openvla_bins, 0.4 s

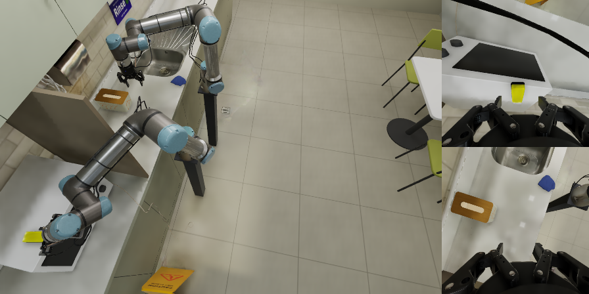R -534 -385 1339, 1 48 88, 99 -11 5, 79. L -711 364 879, -70 36 61, 2 87 -49, 88. Camera 1293, 0 -49 -87

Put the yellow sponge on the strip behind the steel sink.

128 128 128 128 128 128 231 117 135 140 128 128 128 254
